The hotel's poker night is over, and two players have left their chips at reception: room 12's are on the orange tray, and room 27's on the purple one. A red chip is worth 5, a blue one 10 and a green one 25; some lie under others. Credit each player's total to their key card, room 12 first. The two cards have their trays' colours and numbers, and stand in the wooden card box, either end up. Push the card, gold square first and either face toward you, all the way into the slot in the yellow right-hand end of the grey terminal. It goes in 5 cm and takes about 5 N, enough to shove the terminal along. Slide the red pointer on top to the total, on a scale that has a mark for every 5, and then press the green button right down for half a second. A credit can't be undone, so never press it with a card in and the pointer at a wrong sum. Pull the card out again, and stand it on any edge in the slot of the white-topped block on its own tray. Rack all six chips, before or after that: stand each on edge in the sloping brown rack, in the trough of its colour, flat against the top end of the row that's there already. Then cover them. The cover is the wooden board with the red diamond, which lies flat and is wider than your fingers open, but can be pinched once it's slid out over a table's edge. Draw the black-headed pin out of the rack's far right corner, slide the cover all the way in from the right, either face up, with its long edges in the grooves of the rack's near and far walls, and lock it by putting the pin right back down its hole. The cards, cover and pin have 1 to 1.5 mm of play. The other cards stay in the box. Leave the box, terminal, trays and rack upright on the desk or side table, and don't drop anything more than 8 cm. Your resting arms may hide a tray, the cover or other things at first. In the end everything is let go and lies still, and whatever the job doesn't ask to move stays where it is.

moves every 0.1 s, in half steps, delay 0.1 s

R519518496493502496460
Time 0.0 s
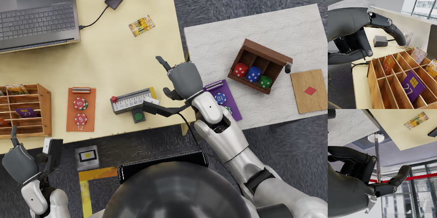C580 R503766322452574547478437575096e574755239 L405770273492571570570554453094e446748176

R539536490486506491460
R574564482477510483483
R593578472470512479500
R605584460467512474500e572498465
R605578454469512473500e570494465
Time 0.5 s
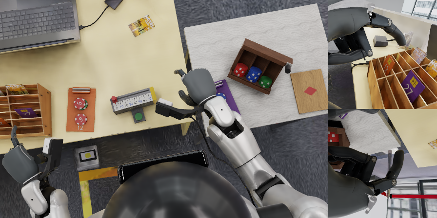C580 R518779317465587536477455586054e582755233 L405770273492571570570554453094e446748176

R605570446470508471500
R604564440468508470500
R607556436470506469500
R606550430470506469500
R587536442475504474500
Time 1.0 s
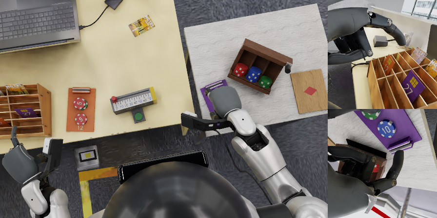C580 R544795303492599511475487596054e597753224 L405770273492571570570554453094e446748176

R564524453482500480500
R532510477492500490500
R512504492
hold
hold
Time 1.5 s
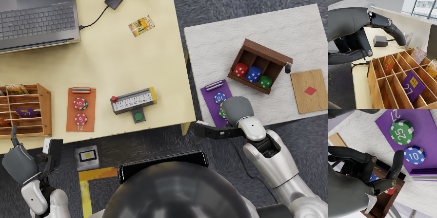C580 R555799295503600501476500597054e603750220 L405770273492571570570554453094e446748176

R506504518502520502500
R512510536505538505500
R504508526503526505500
R500502508500508502500
hold
hold
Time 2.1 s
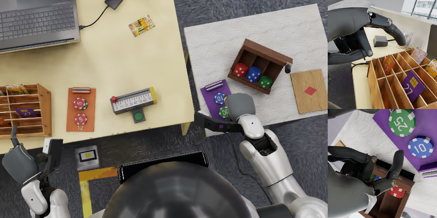C580 R556800300501600502492498600054e598752219 L405770273492571570570554453094e446748176

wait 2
R500518502
R500534502
R498538498500500500495
R497532497502498500495
R496522499500498500493
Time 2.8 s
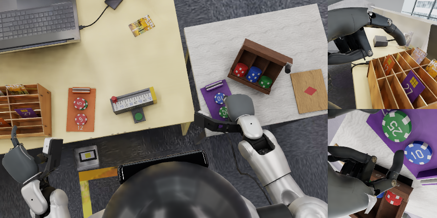C580 R557806300501600503493498600053e597752220 L405770273492571570570554453094e446748176

R498514500500500500495e484504496
R498506500500500500468e485504494
R498506498500500502470
R501504496498500500482
R501504496498500500483
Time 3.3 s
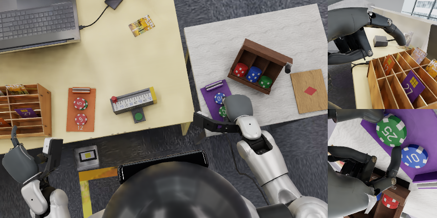C580 R556808300501600503492497600036e595753220 L405770273492571570570554453094e446748176

R501504496498500500483
R501504496
R501504496
R501504496
R501504496
R501504496
R500490498 L516488520503508503460
R500478498 L532476538507516504460
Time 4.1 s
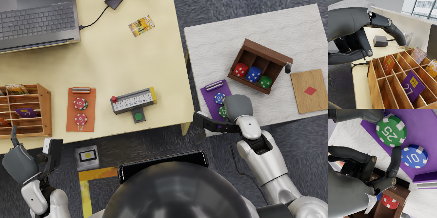C580 R556808300501600502492498600036e594753220 L406770273493571570569554452083e445748176

R485456505501496504490 L560456563514530509460
R472442508502494509490 L577442577517540514477e454514533
R424452511501482521490 L591436576517544516488e447514535
R382468514499472533490 L592438566516546520500
R361472507496466536490 L603442550517550522500
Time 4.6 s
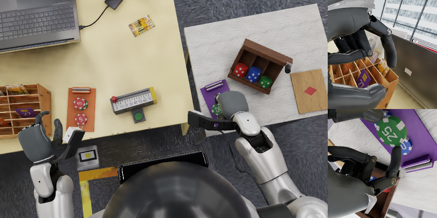C580 R545799301490600501484498599036e593753222 L425758289510563577546566441028e438751183

R363466506496466534490 L610446539517552524500
R367458500496462534490 L619460519514556530500
R367452496496460534490 L622470505513558534500
R373444490496458534490 L614496479510562539500
R374438484496456534490 L603516460508564545500e423494530
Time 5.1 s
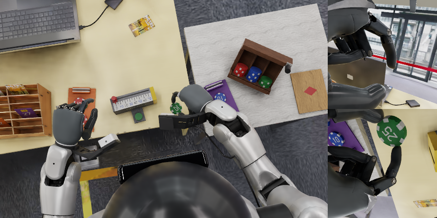C580 R511790300462591487453493588035e582755235 L457749293534559573496578438028e430752192

R380430479497454532490 L566530455503548540500e417490522
R383424475497450532490 L529534463503534533500
R392412478499442531490 L509522479500518518500
R404406482500438529490 L499508496501504506500
R434420499501452521490 Le464490512
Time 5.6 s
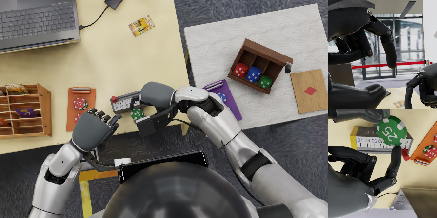C580 R483772293449577461422478559035e569751252 L470755285541568562457574447028e417751196

R462438512504466511490 Le462490516
R485468511503484505490e495472548 L491502504
R493486505e505486524 L495500503
R503504503
hold
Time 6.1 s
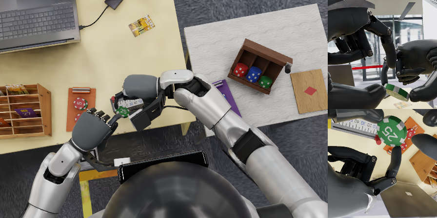C580 R476762293452573451414471542035e563743265 L470755285540567562457574448028e413750197

hold
hold
hold
hold
hold
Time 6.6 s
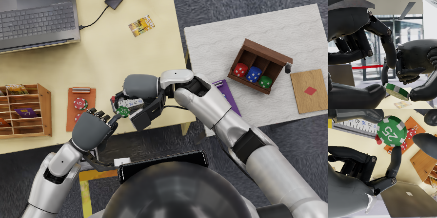C580 R476762293452573452414471542035e564743265 L470755285540567562457574448028e413749198

L508512510498498498500
L516526522495496497500
L520528527
L520522527
L512512517502500500475e503500523
L507500506502500500475e495498511
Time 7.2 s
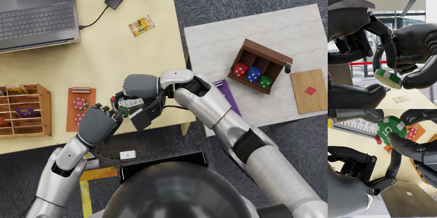C580 R476762293452573452414471542035e564743265 L473761290540568561459573445017e417750201

L497498503
hold
hold
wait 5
R498502498500500498518
R498502498500500498518
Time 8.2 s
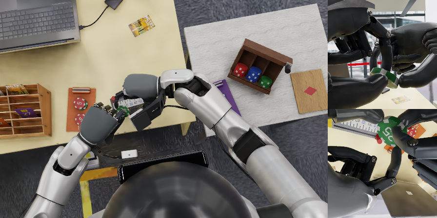C580 R476761294452573452414471542035e564743265 L473761290540568561459573445006e416750203

R500502498500500500513
hold
hold
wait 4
R507492506
R512484511
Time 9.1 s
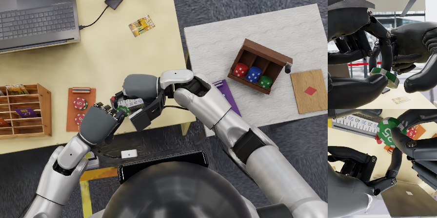C580 R476761294452573452414471542046e564744265 L473761290540568561459573446006e416750203

R521464515502508511478
R525448518505516524478e545512492
R531434497505530542490e558534454 L515490489493504484498
R538430478503538550500 L528476484491506469498e509502496
R553426465490540553500 L540454476485508449498e525506487
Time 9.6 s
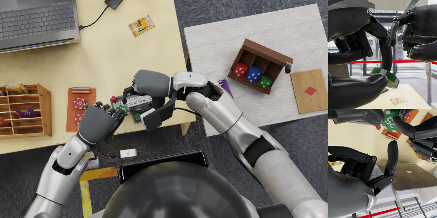C580 R481749294431562462429452552026e572747259 L474758290545566560464575444006e417750203

R565418468484542554500 L543440473482508434498
R561436475482534541500 L539434474480508426498
R549456482483524529500 L530436476480508426498
R528476494491514514500 L518438484482506428498
R510492500497506505500 L509442488482504428498
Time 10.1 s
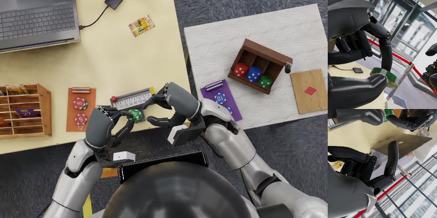C580 R493733287407529479465441573026e579755236 L482742285581535547507574433006e426752199

R503496505 L504456491485502441498
R503496507e508498508 L502472492487502456498
R503498507e508498508 L501488494493500478498
R503500507 L503498497497500493498
hold
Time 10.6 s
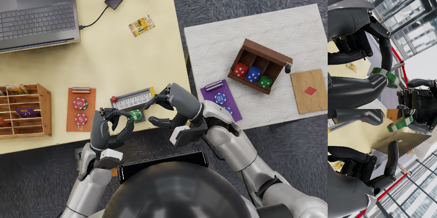C580 R494732287406527480467441574026e580755235 L482734284589506544532559426006e435752196

hold
hold
hold
hold
hold
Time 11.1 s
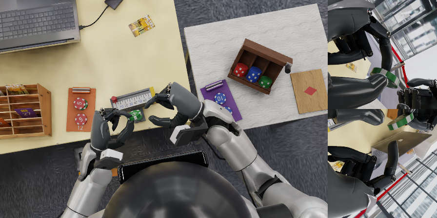C580 R494732288406527481468441574026e579755235 L482734284589506544533559426006e435752195

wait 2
R482506498498498502500
R464512496495496503500
R457512492497496503500
R461508491
R477504493500498500474
R493500496500498500474
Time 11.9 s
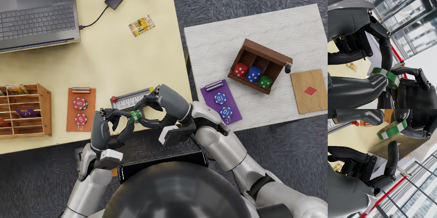C580 R486735286406526478467442575016e574755236 L482734284590506544532559426006e435752195

hold
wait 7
L500500500500500500524
L500500500500500500524
L500500500500500500515
hold
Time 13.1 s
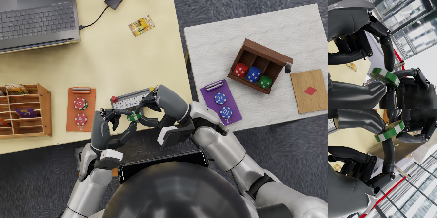C580 R486735286406526478466442574006e574755236 L482734284590506544533559426021e435752195

hold
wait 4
L487500493
L476498488
R512516519499510494497 L481520483501512521532
R524534538497520487497 L496542483503524542532
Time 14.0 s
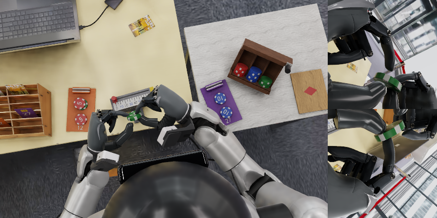C580 R486735287406526479467442575006e574755236 L480734282590508543530560426029e432752195

R547562562495534476497 L493564496505528561518
R565582576495542470497 L487578511508530572505
R583588576495546468497 L458590531505526577500
R588584571495544468497 L434592545503520579500e399462575
R596582563495542468497 L414590554502510574500e410456572
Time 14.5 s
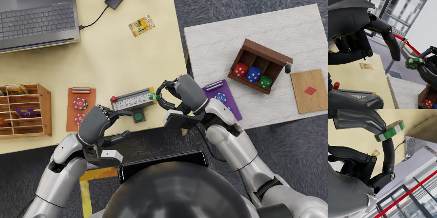C580 R501752304412547508482451585006e580755233 L476754283580556522476562426051e413749204

R602578558495542470497 L401586564500502570500
R609576552496542470497 L399584563496498563500
R613572546496540470497 L402580562493494556500
R619568537496538470497 L400580559494490554500
R622562532499538469497 L401580555492490554500e482470553
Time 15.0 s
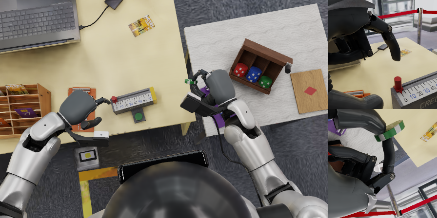C580 R528771318436568535503456590006e588755229 L453777296537592517446536424051e400741218

R628558525499538469497 L403582550492490554500e492472554
R629554521498538471497 L400580551494488554500
R632548514500536471497 L426564536495490542500
R634544508501536469497 L451546526497494532500
R637538501501536469497 L478522516498498516500
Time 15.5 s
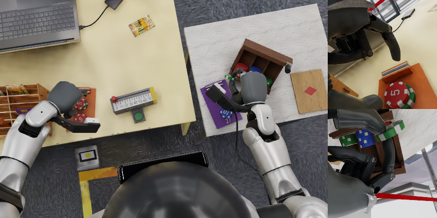C580 R561784325471581552521453585006e594754225 L431798305493599511444505417051e400736228

R638534497501534469497 L496502509
R610524492499526475497 L503496505
R582516492500520482497 L502496502
R540508495500510490497 L502496502
R515506497
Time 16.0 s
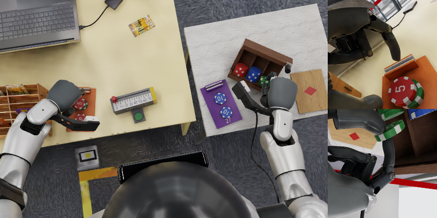C580 R588790324501583556531446579006e598752223 L430800307488599510444502417051e401736230

hold
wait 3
R503516505500506492497 L498518500
R506534512500514484497 L498534498
R500534516498510491497 L503536495500500500496
R498526516 L507528497
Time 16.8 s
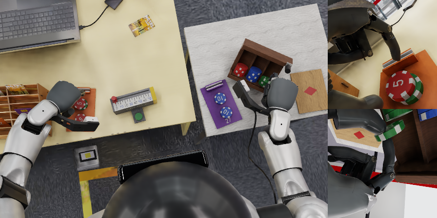C580 R590794325512583555531445577006e596753225 L429804307488599510445502417051e403736232

R499510512502500500514e478506514 L506520499500500500494
R498502510502500500514e478506505 L506514501500500500495
R499498506500502502509 L506508501500500500468
L504504501500500500471
L502502500500500500483
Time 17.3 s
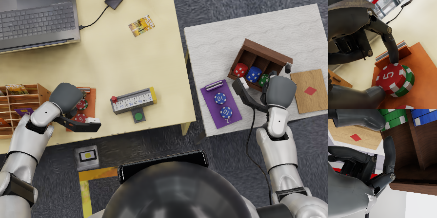C580 R590797327512583555532445577012e593754227 L429808306488599510445502416036e407737233

L502502500500500500483
L502502498500500500483
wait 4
R497488493 L500488498
R493474484 L500474500
R456468488502488502512 L502450500499500496490
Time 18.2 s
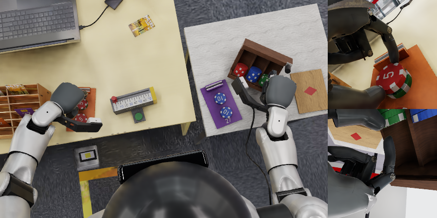C580 R590795327512583555532445577012e592754227 L431806306488599510445502417036e406737233

R419464496503478507511 L510434500498498489490
R377466507504468511507 L548420495491496469490
R357472515504462511500 L581416486482496453490
R347468512504458511500 L603418472475502447490
R349462507506456510500 L607424463471506446490
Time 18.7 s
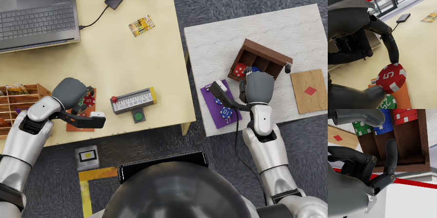C580 R564787327493582557517445582021e589755226 L443788305514599500448507415036e401737228

R349460494506454510500 L609426453469508446490
R351460487506454510500 L609428445465510447490
R354456475506454508500 L585446450471510458490
R354456467507452506500e484498535 L564462461478508470490
R359456452509450504500e488498534 L531482480489504485490
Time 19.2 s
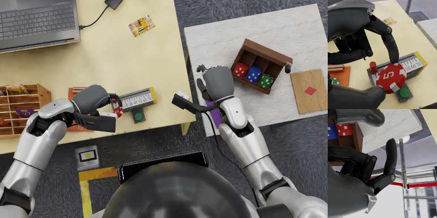C580 R526776324464578552488441580021e583755233 L467772293552581472446506416035e405740225

R363458442510448502500 L512494494497502495490
R371460428508446502500 Le490494506
R375460418508444500500 Le490492506
R387466402509444498500 L493496505
R395470392511442496500 L495496505
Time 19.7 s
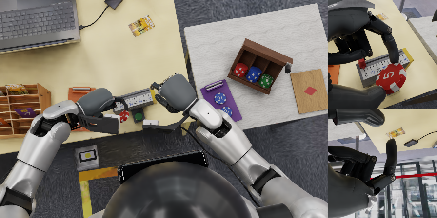C580 R493767306442574535454436561021e578754240 L470770291555577468445505417035e405741225

R423482407509452496500
R449488427507464495500e496494526
R476496460503480497500e504496519
R492500488500492498500
hold
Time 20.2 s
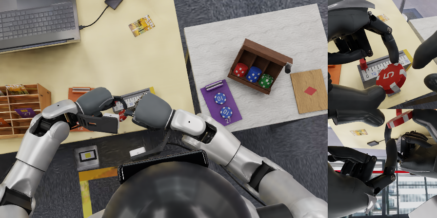C580 R479763289436574520436434540021e576754245 L470770292555577469445506417035e405740226

R500504498
R501504496
R501504496
R500502498
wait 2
R489516502499504504500
R478530507499508506500
R472534506497506503500
R472530508
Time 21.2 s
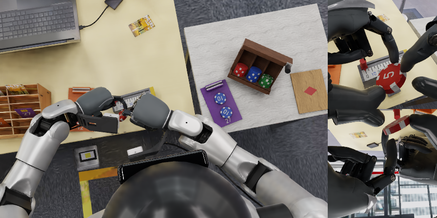C580 R477767290435573520438434542021e573753245 L470770292555577469445506417035e405740226

R482514506502500502477
R491500502502500502477e497496512
R498496502502500500494e504498511
L500500500500500498486
L500500500500500500486
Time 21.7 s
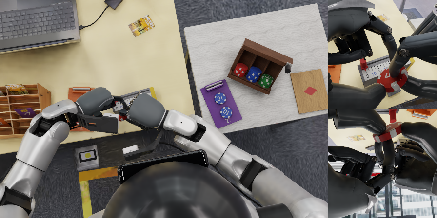C580 R474770291435573521439433543006e570753246 L470770292555577469445506417033e405740226

L500500500500500500486
hold
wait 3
L500500500500500500521
L500500500500500500521
L500502498500500500514
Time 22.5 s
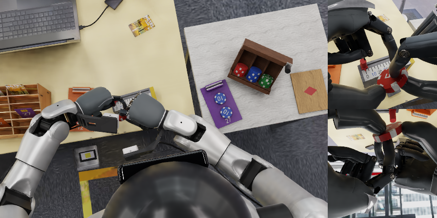C580 R474770291435573521439433542006e570753246 L469770292555577469445506417039e405740226

L502500498
L502500498
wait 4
L493490505
L486482507
R519508523496512499497 L459492517506496512509
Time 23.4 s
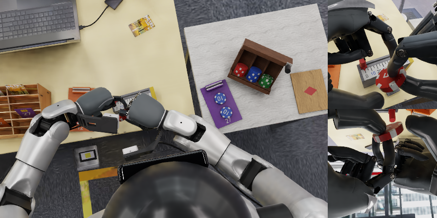C580 R473770291435573521439433542006e570753246 L469769292556577468445506417045e404740225

R538514548494524501497 L439508523511492523509
R573526576490540500497 L421546523519488535505
R596534592488552497497 L412574519523486544500
R614538592488554497497 L406592505520486548500
R618536584490552498497e538502488 L406592499520490546500
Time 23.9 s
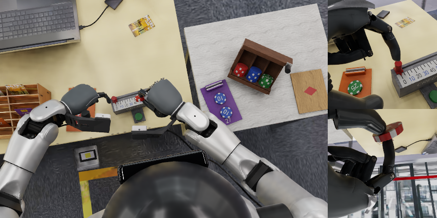C580 R489775308444575535456437564006e575754244 L453779296534593484450504413051e399738224

R628536576490552498497 L408594491520494546500
R632536567491552496497 L407592485520496546500
R637534556491550496497 L426574481515500534500
R636530550493550496497 L445556481509502525500
R643528541493550496497 L471528491505502513500
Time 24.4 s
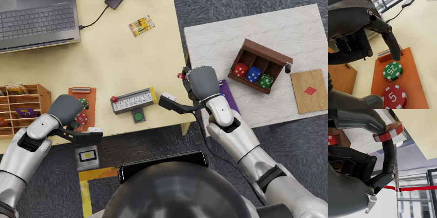C580 R523783327466579551490443582006e583754240 L434800294500600502452502412051e395738219

R645526531493548494497 L488510497
R649522522495548495497 L496500501
R650518518497546495497
R619514509497536495497e502502474
R590510502497528495497e489504475
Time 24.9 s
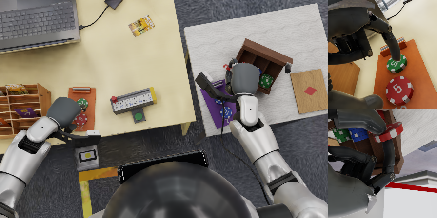C580 R559788334493582556524447581006e589754236 L432802293496600503451501413051e395738218

R542508495498514500497
R513502497
hold
hold
R501518506500498492497 L500516500
R503534513500496482497 L500532500
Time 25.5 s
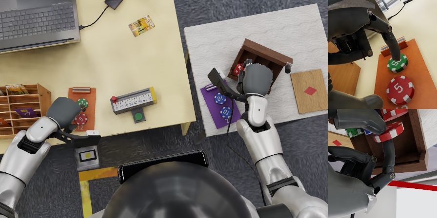C580 R568790334500583556530447579006e588754234 L431802293495600504451501413051e395738218

R502532517501496486497 L504536499498498500496
R500524516 L506530501
R499512512500500500514 L506520501500500498494
R498502508500500500514 L506512501
R499498504500498500509 L504506501500502500468
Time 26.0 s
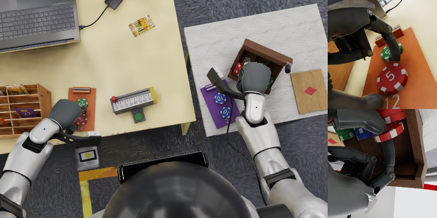C580 R569795338505582557525444579009e586754239 L431809293495600504452501412048e399740220

L504504501498500500471
Re491502496 L504502501498500500483
Re491502496 L502504498498500500483
L502504498498500500483
L502502498
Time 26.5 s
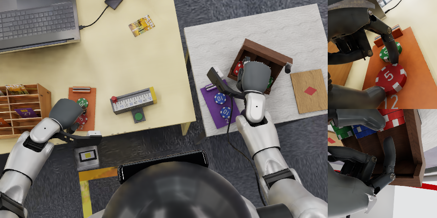C580 R569795338504582557525444579012e585754239 L431810293496600504452501412035e400740221

L501502496
L501502496
L501504496
L501504496
L500502498
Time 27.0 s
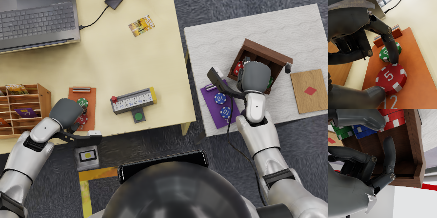C580 R569795338504582557525444579012e585754239 L431810293496600503452501412035e400740221

R495488493 L500488498
R493476484 L500476498
R463462483502490502511 L507450504501500496490
R431454486505480503511 L517434508500500490490
R391450492511464505507 L559424513496504472490
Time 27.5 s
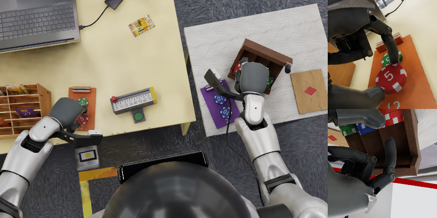C580 R564789336501582557521444580018e586755236 L433803293498600502452501412035e398739220

R366456492511454505500 L595424515493506457490
R359454488513450505500 L615414516493510451490
R360450483513448505500 L616408512493512451490
R363450469515448506500e497496530 L609400506493514451490
R366452459515446506500e497494532 L606396502491516451490
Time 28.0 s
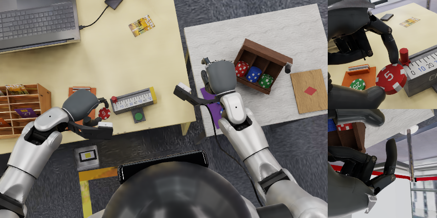C580 R531778331472575560491436576021e583755238 L456783295535593492448512415035e400740222

R373454444516444504500 L582414500494514462490
R379454436516446502500 L560432499496510470490
R385458420516444502500 L531462501499506485490
R389460411516440502500 L512484503
R402466398516438500500 L502494502
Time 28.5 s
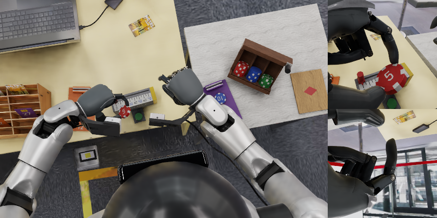C580 R499767314443567548458426553021e581754244 L471768294556581483445521419035e405741225

R410470389516438500500 L502494502
R437482408513450499500 L502494502
R457486429511464498500 L502496502
R480494463504482499500e506494520
R492496488502494500500e507494516 Le493494505
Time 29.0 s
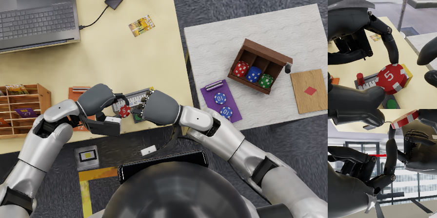C580 R482762292427563526441423523021e578753248 L472768294556581483445521419035e405741226

Le491494504
L493500503
hold
hold
hold
